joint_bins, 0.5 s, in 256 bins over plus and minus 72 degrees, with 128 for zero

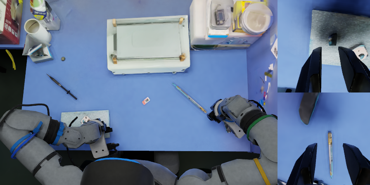R joints -104 -84 129 -15 -99 -39 -16, 201 -259 71, 2 3 -100, -70 72 1, 37. L joints -85 67 -126 -53 38 30 -59, 144 126 38, 11 2 -99, -25 97 -1, 22. Camera 126 -28 852, 17 3 -98, 3 -100 -2

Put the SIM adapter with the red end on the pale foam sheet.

128 128 128 128 128 128 128 115 113 89 145 174 113 71 137 70
